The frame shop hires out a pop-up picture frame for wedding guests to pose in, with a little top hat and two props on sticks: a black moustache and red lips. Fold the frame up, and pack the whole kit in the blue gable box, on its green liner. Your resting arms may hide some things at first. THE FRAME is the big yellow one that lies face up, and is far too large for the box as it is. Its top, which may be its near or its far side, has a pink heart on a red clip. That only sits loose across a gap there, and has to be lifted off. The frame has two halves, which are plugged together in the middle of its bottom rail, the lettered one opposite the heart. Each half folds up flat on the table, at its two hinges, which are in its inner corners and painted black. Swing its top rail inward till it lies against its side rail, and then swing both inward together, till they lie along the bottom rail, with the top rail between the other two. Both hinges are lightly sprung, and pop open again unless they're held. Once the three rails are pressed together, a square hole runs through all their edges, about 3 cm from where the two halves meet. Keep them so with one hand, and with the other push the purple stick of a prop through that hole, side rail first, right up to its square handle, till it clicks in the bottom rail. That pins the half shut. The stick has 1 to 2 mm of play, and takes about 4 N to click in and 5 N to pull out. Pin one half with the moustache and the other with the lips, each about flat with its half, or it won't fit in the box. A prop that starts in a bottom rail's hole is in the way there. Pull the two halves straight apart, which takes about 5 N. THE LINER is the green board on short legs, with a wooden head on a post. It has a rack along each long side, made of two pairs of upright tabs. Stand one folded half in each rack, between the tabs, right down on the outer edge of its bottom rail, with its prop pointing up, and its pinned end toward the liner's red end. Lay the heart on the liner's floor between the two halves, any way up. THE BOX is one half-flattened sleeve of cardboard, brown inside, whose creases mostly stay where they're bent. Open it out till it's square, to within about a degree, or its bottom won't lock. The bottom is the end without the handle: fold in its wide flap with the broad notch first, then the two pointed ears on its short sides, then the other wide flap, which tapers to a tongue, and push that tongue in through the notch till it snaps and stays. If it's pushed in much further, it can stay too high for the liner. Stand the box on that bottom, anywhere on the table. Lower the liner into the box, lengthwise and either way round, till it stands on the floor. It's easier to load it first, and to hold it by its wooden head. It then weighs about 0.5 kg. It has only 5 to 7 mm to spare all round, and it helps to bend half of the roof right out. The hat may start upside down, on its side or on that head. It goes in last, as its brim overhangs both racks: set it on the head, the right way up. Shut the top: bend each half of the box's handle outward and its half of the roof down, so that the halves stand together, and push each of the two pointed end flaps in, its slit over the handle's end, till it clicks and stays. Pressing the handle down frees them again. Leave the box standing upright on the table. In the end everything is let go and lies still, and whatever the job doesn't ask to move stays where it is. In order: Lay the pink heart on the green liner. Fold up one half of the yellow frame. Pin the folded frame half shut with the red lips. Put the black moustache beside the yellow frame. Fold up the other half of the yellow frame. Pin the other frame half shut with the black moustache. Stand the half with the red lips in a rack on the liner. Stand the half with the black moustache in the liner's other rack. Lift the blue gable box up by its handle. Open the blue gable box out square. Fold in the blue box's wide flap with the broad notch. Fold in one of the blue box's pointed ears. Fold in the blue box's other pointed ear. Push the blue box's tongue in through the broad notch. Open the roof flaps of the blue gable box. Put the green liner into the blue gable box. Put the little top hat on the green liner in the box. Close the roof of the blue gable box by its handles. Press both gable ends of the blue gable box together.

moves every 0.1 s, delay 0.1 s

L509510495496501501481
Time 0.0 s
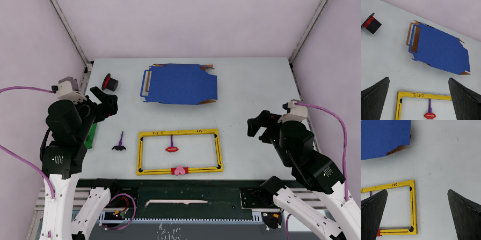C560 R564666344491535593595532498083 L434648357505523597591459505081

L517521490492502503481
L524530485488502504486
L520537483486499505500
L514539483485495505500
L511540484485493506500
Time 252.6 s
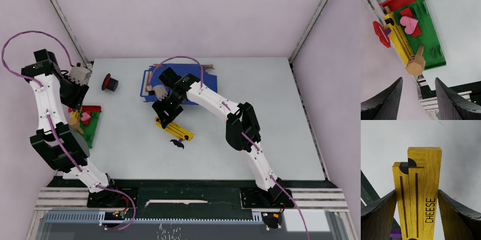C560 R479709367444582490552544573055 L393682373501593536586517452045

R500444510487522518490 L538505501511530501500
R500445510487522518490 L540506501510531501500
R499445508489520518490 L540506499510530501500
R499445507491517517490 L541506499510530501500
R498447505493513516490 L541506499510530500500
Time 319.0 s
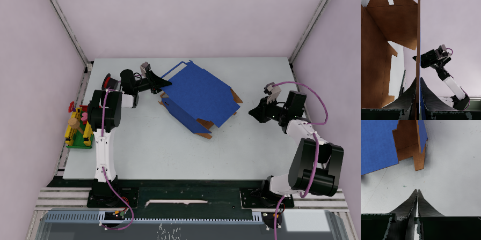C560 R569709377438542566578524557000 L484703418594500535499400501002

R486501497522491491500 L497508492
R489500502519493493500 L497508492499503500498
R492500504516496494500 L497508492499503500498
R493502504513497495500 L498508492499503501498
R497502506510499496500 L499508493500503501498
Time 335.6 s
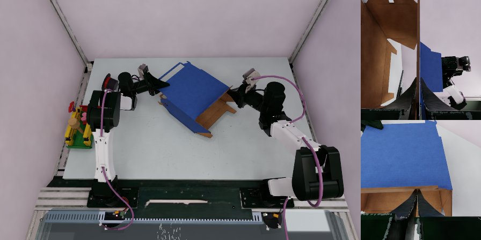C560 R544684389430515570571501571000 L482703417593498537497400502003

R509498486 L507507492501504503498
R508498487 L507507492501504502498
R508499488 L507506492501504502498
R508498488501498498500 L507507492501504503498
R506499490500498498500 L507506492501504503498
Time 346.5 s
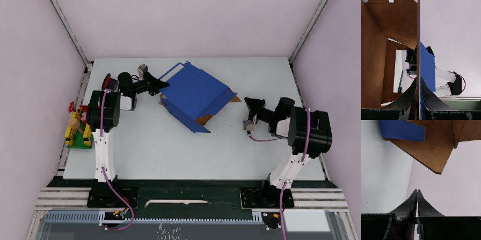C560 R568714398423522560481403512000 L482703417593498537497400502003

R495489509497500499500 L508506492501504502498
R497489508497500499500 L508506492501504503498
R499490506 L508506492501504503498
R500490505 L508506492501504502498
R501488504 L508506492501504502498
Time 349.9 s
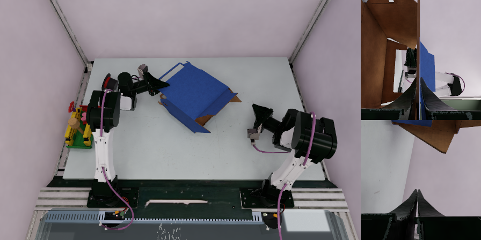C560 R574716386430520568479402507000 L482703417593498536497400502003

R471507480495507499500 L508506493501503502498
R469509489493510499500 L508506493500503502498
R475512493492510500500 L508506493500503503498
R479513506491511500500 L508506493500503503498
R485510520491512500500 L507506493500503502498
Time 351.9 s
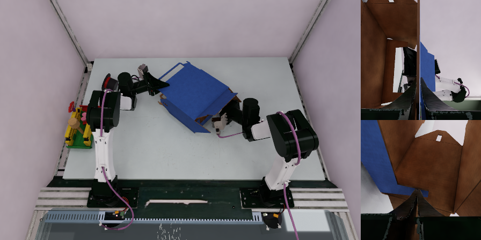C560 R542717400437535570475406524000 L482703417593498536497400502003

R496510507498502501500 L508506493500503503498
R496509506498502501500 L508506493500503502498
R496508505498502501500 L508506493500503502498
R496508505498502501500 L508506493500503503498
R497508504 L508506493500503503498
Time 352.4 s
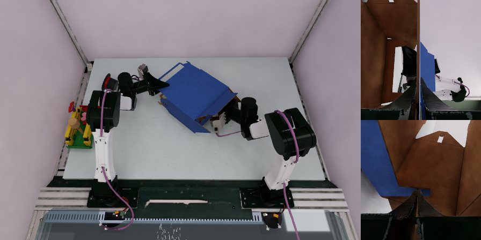C560 R541718401437535570475406525000 L482703417593498536497400502003

R498507504 L508506493500503502498
R499507503 L508506493500503502498
R499507503 L508506493500503503498
R499507502 L508506493500503503498
R499507502 L508506493500503502498
R499507502 L508506493500503502498
R499507502 L508506493500504503498
R499507502 L508506493500503503498
R499506502 L508506493500503502498
R499504501 L508506493500503502498
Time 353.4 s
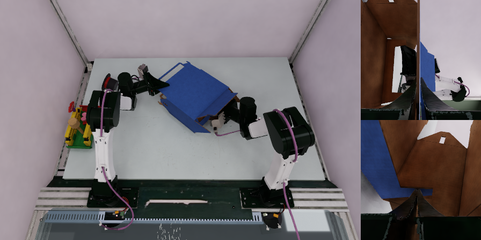C560 R541720402438536570475407527000 L482703417593498536497400502003

L508506493500503503498
R500498501 L508506493500503503498
R500498501 L508506493500503502498
R500498501 L508506493500503502498
R500498501 L508506493500503503498
R500498501 L508506493500503503498
R500498501 L508506493500503502498
R500498501 L508506493500503502498
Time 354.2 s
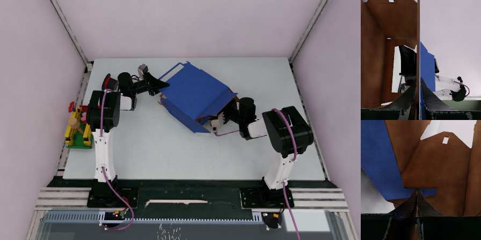C560 R541720402438536570476407527000 L482703417593498536497400502003

R500498501 L508506493500503502498
R500498501 L508506493500503503498
R511497490502500501500 L508506493500503503498
R521496480503500501500 L508506493500503502498
R526496475503500501500 L508506493500503502498
R532494468504498501500 L508506493500503503498
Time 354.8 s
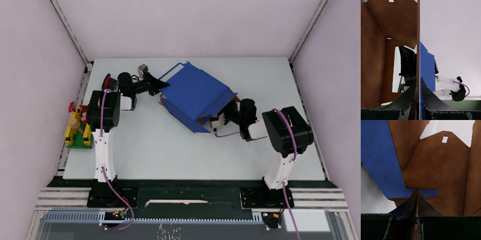C560 R544722398439536570477407528000 L482703417593498536497400502003

R532486468508496502500 L508506493500503503498
R526486469509494502500 L508506493500503502498
R525488466509492502500 L508506493500503502498
R524488464509491502500 L508506493500503503498
R520488464509490501500 L508506493500503503498
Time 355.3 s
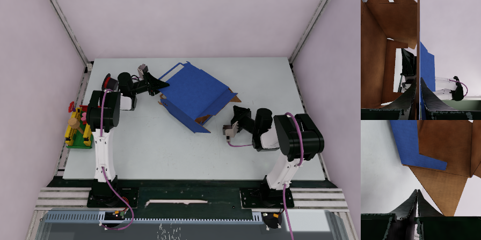C560 R557720389438530572480405523000 L482703417593498536497400502003

R524485470510489501500 L508506493500503502498
R527483475511488501500 L508506493500503502498
R523486479509488501500 L508506493500503503498
R521487490508488501500 L508506493500503503498
R517487503507487501500 L508506493500503503498
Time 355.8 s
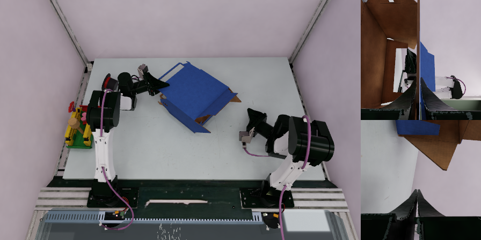C560 R572715384435521573481402512000 L482703417593498536497400502003

R512488509506487501500 L508506493500503502498
R504492519501489502500 L508506493500503502498
R493501518495490503500 L507506493500503502498
R485504518492490504500 L508506493500503503498
R480507513490492504500 L508506493500503503498
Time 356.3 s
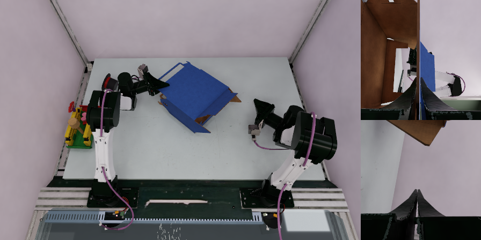C560 R575708395428515568480402500000 L482703417593498536497400502003

R479511507489494504500 L508506493500503502498
R480513502488496504500 L508506493500503502498
R485513502488498503500 L508506493500503503498
R492513501490500503500 L508506493500503503498
R495512502490500502500 L508506493500503502498
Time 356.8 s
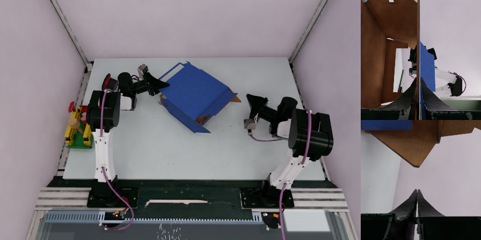C560 R568707399424517562481402504000 L482703417593498536497400502003

R495511501491501502500 L508506493500503502498
R494510502491501502500 L508506493500503503498
R493511501491501501500 L508506493500503503498
R494511501491501501500 L508506493500503502498
R496510501492501501500 L508506493500503502498
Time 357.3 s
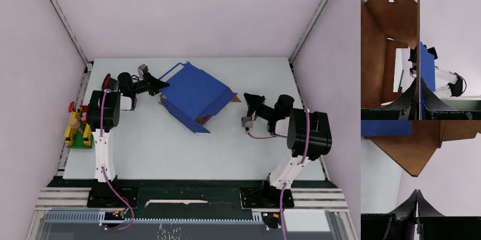C560 R566708400424519562482402507000 L482703417593498536497400502003

R498509500493501501500 L508506493500503503498
R499509498493500501500 L508506493500503503498
R500509497493500501500 L508506493500503502498
R500509497494500501500 L508506493500503502498
R500509496494500501500 L508506493500503503498
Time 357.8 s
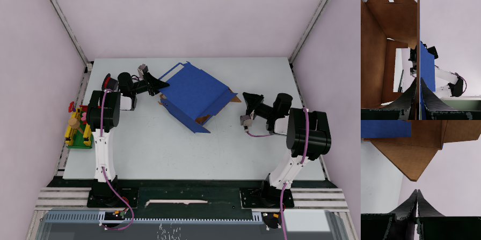C560 R565708401424520562482402509000 L482703417593498536497400502003

R500508496495500501500 L508506493500503503498
R500508496495500501500 L508506493500503502498
R500508496495500501500 L508506493500503502498
R500508496495500501500 L508506493500503502498
R500508496495500501500 L507506493500503503498
R500507496495500501500 L508506493500503503498
R500506497496500501500 L508506493500503502498
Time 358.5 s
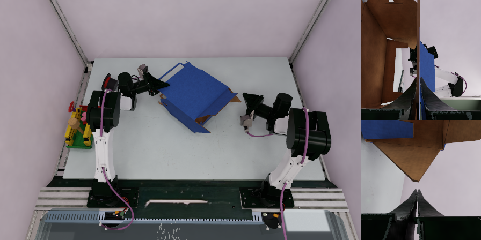C560 R565710401424521561482402512000 L482703417593498536497400502003

R500504498 L508506493500503502498
R500501498 L508506493500503503498
L508506493500503503498
L508506493500503502498
L507506493500503502498
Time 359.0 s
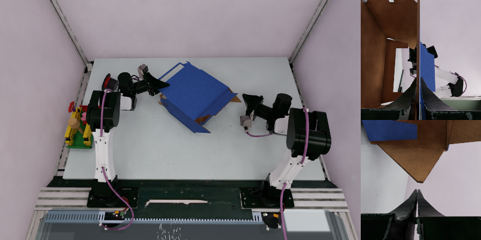C560 R565710400424522561483402513000 L482703417593498536497400502003

L508506493500503503498
R495501493 L508506493500503503498
R489501487 L508506493500503502498
R479501482 L508506493500503502498
R472499478 L508506493500503502498
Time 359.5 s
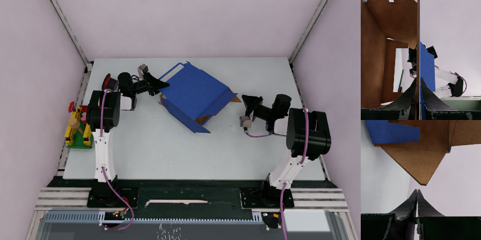C560 R563713398423523560483403517000 L482703416593498536497400502003

R468493483504501500500 L508506493500503503498
R468490488505502500500 L508506493500503503498
R469490496505502500500 L508506493500503502498
R474489501505502500500 L508506493500503502498
R480489504505503500500 L508506493500503503498
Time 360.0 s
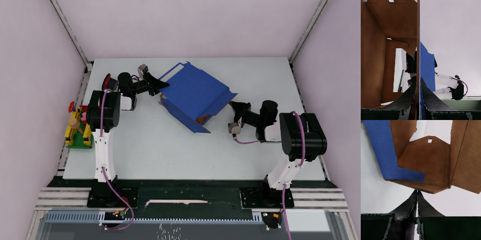C560 R548713393422524558483403517000 L482703416593498536497400502003

R489491503505503500500 L508506493500503503498
R491492505504503500500 L507506493500503502498
R491492505505501500500 L508506493500503502498
R489493506504500500500 L508506493500503502498
R488493506504500500500 L508506493500503503498
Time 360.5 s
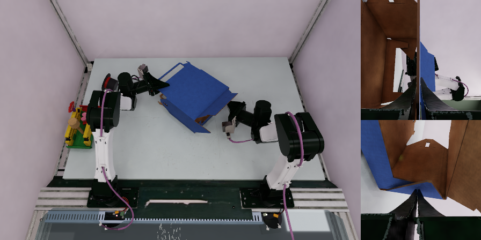C560 R546713394424524561483403517000 L482703416593498536497400502003

R488493508504499500500 L508506493500503503498
R488493509504499501500 L508506493500503502498
R490493508504499501500 L508506493500503502498
R492493507504499501500 L508506493500503503498
R493493507504500500500 L508506493500503503498
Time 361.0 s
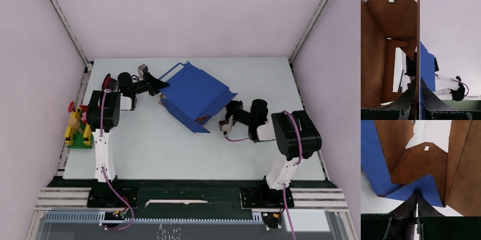C560 R543713396424524560482403517000 L482704417593498536497400502003

R494493506504500500500 L507506493500503502498
R495493506504500500500 L508506493500503502498
R496493505504499501500 L508506493500503503498
R496493504504499501500 L508506493500503503498
R496493504504499501500 L508506493500503502498
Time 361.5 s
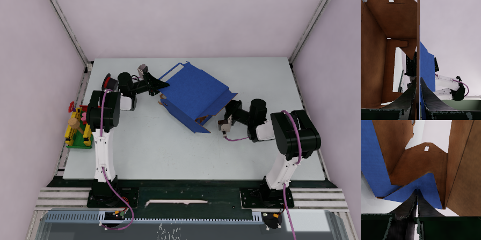C560 R543713396424525561482403517000 L482704417593498536497400502003

R496492504504499500500 L508506493500503502498
R496492504504499500500 L508506493500503503498
R496492504504499500500 L508506493500503503498
R496492504504499500500 L508506493500503502498
R497492504504499500500 L508506493500503502498
R496492504504499500500 L508506493500503503498
R497493504504499500500 L508506493500503503498
R497493503504499500500 L508506493500503502498
R497493503504499500500 L508506493500503502498
R505492491502502498500 L508506493500503503498
R513491478501504496500 L508506493500503503498
R519491470499505495500 L508506493500503503498
R521492460498508493500 L508506493500504502498
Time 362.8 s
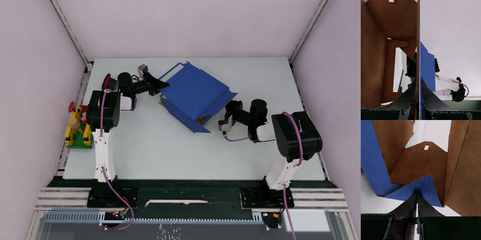C560 R544711392426526562482403518000 L482704417593498537497400502003

R522497458496511492500 L508506493500504502498
R519506462494511492500 L508506493500503503498
R511509461493514493500 L508506493500503503498
R500512460492515493500 L508506493500503502498
R498516467492513495500 L508506493500504502498
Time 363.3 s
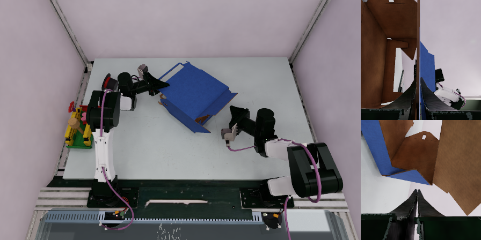C560 R546706378434531569477405521000 L482704417593498536497400502003

R500514471492516496500 L508506493500503503498
R503515475492519496500 L508506493500503503498
R498516468491520496500 L508506493500503502498
R498512467492521497500 L508506493500503502498
R503513471493523497500 L508506493500503502498
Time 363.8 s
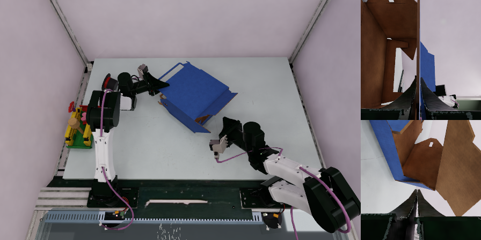C560 R537705365441536573477407528000 L482704417593498536497400502003

R506516473493524497500 L508506493500503503498
R506515474495524497500 L508506493500503503498
R504510475498525498500 L508506493500503502498
R500504475501525500500 L508506493500503502498
R495500476504525502500 L508506493500503502498
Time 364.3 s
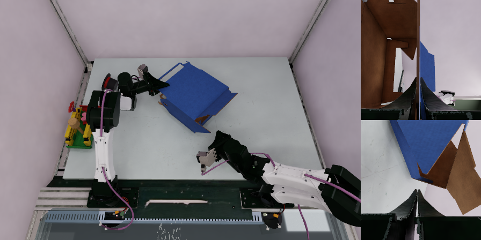C560 R530711350456545578476411538000 L482704417593498536497400502003

R491495477506525504500 L508506493500503503498
R489492478508525506500 L508506493500503503498
R493491484508523506500 L508506493500503502498
R491492498510520506500 L508506493500503502498
R491494509511518506500 L508506493500503503498
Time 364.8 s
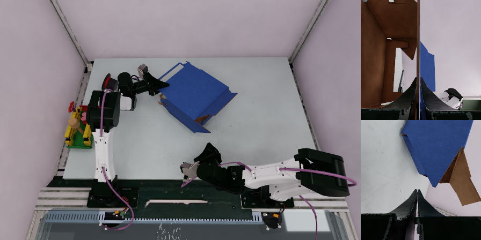C560 R521712341468541585483409538000 L482704417593498536497400502003

R489496514511514505500 L508506493500503503498
R487493516510510507500 L508506493500503502498
R489488517510507508500 L508506493500503502498
R491486518509506507500 L508506493500503503498
R493487517508505505500 L508506493500503503498
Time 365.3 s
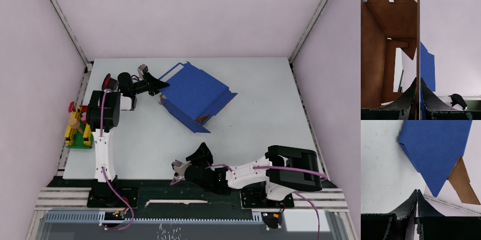C560 R516714344474534590487406532000 L482704417593498536497400502003

R495488515507505504500 L508506493500503502498
R495489513507504503500 L508506493500503502498
R496491513506504503500 L508506493500503502498
R498492511506504502500 L508506493500503503498
R499491511505504502500 L508506493500503503498
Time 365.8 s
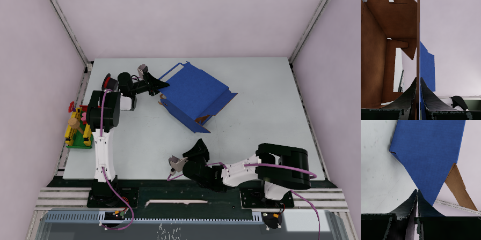C560 R513714348474530592490405529000 L482704417593498536497400502003

R499491510505503502500 L508506493500503502498
R500491509504503502500 L508506493500503502498
R501493507504503502500 L508506493500503503498
R502493506503503501500 L508506493500503503498
R502494505503503501500 L508506493500503502498
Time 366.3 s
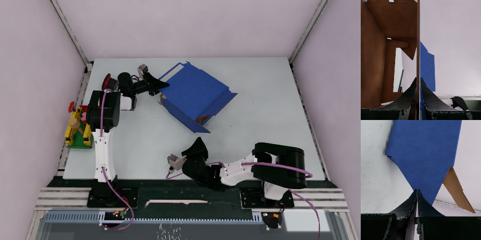C560 R512713349475528593491404527000 L482704416593498536497400502003

R503494505503503501500 L508506493500503502498
R503494505503503501500 L508506493500503502498
R503495505503503501500 L508506493500503503498
R503495505503503500500 L508506493500503503498
R504496505502503500500 L508506493500503502498
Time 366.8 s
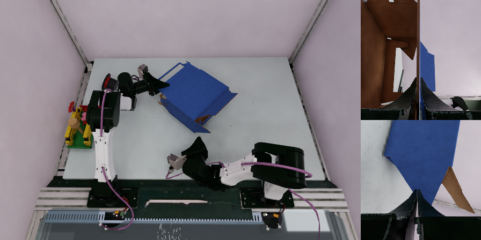C560 R512712349474528593492404527000 L482704416593498536497400502003

R504496505502503500500 L508506493500503502498
R504495505502504500500 L508506493500503503498
R504495505502504500500 L508506493500503503498
R504496505502503500500 L508506493500503502498
R505496505502504500500 L508506493500503502498
R506497504502504500500 L508506493500503502498
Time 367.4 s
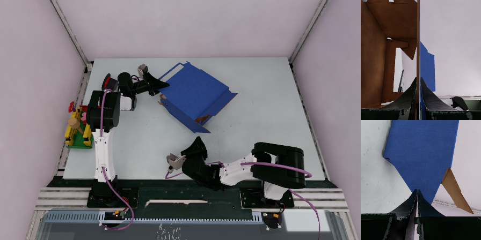C560 R511712349474528593492404526000 L482704416593498536497400502003

R506497504502503500500 L508506493500503503498
R506497505502504500500 L508506493500503503498
R506497505502504500500 L508506493500503502498
R506497504502504500500 L508506493500503502498
R506497504502503500500 L508506493500503503498
R506497505502504500500 L508506493500503503498
R506497505502504500500 L508506493500503502498
R506497505502504500500 L508506493500503502498
R506497504502504500500 L508506493500503503498
R506497504502504500500 L508506493500503503498
R505497504502503500500 L508506493500503502498
R504497504502503500500 L508506493500503502498
R504497504502503500500 L508506493500503502498
R504497503502503500500 L508506493500503503498
R504497503502503500500 L508506494500503503498
R504497503502503500500 L508506493500503502498
R504497503502503500500 L508506493500503502498
R504497503502503500500 L508506493500503503498
R503497503 L508506494500503503498
R502497502 L508506493500503503498
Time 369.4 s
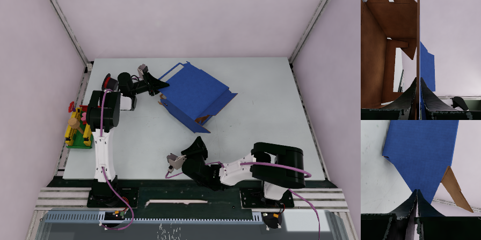C560 R512712350476527593492404526000 L482704416593498536497400502003

R501498501 L508506493500503502498
L508506493500503502498
L508506494500503502498
L508506494500503503498
L508506494500503503498
L508506493500503502498
R504499506 L508506494500503502498
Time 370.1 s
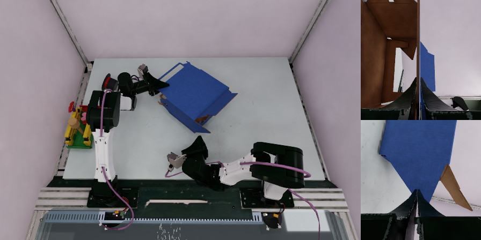C560 R513711350477526594493403525000 L482704416593498536497400502003

R508500512 L508506494500503503498
R512500516 L508506494500503503498
R513502517 L508506494500503502498
R513504517499493499500 L508506494500503502498
R512503519499490499500 L508506494500503502498
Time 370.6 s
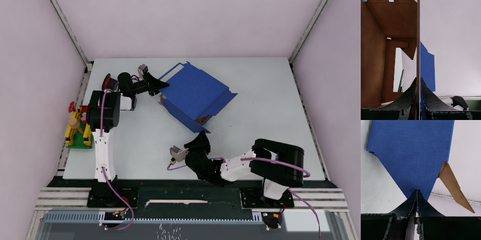C560 R517711357482525595493403524000 L482704416593498536497400502003

R507501523499487500500 L508506494500503503498
R502498525499486501500 L508506494500503503498
R494495524500485503500 L508506494500503502498
R490495519500485503500 L508506494500503502498
R488496514500485502500 L508506494500503502498
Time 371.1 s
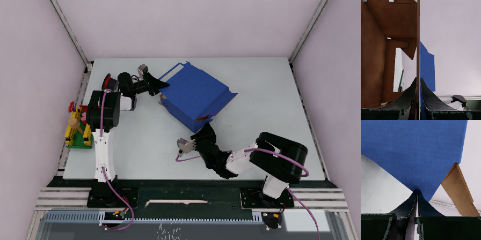C560 R522711369474526593491403524000 L482704416593498536497400502003

R489499507500488501500 L508506494500503503498
R489500505500489501500 L508506494500503502498
R489500504500490501500 L508506494500503502498
R490501506500490502500 L508506494500503502498
R489501505499491502500 L508506494500503503498
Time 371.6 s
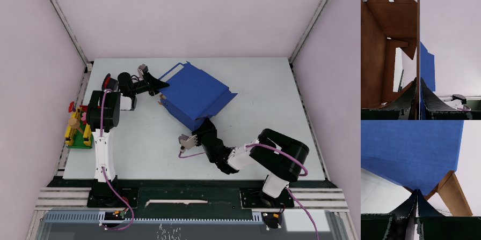C560 R521711372469526592489403523000 L482704416593498536497400502003

R488500505499491502500 L508506494500503503498
R487499504500492502500 L508506494500503502498
R486498504500492502500 L508506494500503502498
R485498503500492502500 L508506494500503502498
R486496501500493502500 L508506494500503502498
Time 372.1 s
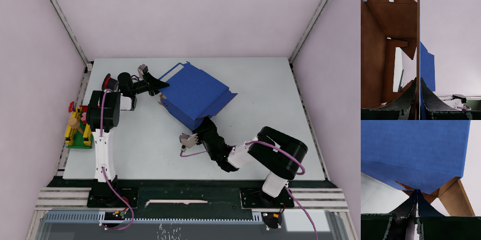C560 R521712374467527590488404524000 L482704416593498536497400502003

R487496500500494503500 L508506494500503503498
R488496500500494503500 L508506494500503502498
R489496500500495503500 L508506494500503502498
R488496500500494503500 L508506494500503502498
R488496499500494503500 L508506494500503503498
R489496500500495503500 L508506494500503503498
R488496500500495503500 L508506494500503502498
R489496500500495503500 L508506494500503502498
R489496500500495503500 L508506494500503502498
R489496500500495503500 L508506494500503502498
R489496500500495503500 L508506494500503502498
R489496500500495503500 L508506494500503502498
R506494483500495503500 L508506494500503502498
R523492467500495503500 L508506494500503503498
R534491458497497504500 L508506494500503502498
